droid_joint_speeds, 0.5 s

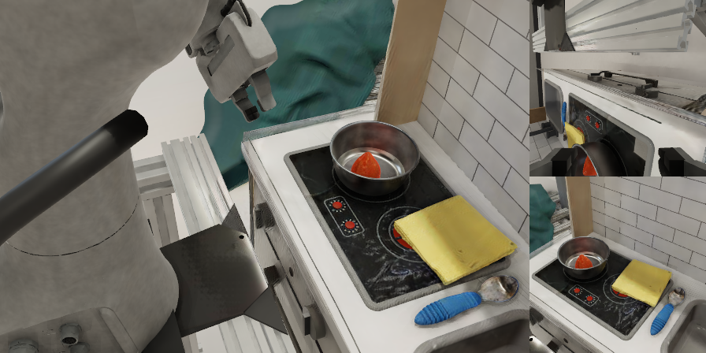R joints 60 26 -1 -144 -42 126 -48, 236 223 84, 22 -70 -68, -8 68 -73, 58. Camera 49 -328 521, 24 68 -70, 94 -33 0

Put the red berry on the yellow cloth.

[-0.48, -0.14, -0.27, -0.20, -0.38, 0.82, -0.67, 0.26]
